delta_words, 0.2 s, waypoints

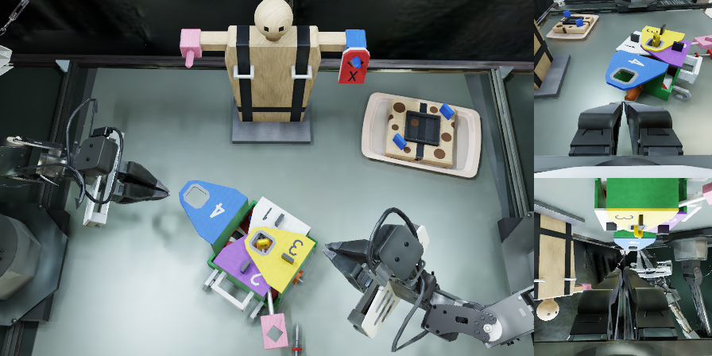R 91 637 165, -72 47 51, -58 1 -82, 0. L -166 708 281, 88 47 -6, -8 2 -100, 0. Camera 808, 0 92 40, 100 0 0

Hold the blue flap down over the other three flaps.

R right 5 up 9 near 4 tipaway 0 L left 3 down 12 near 2 tipnear 2 ccw 1
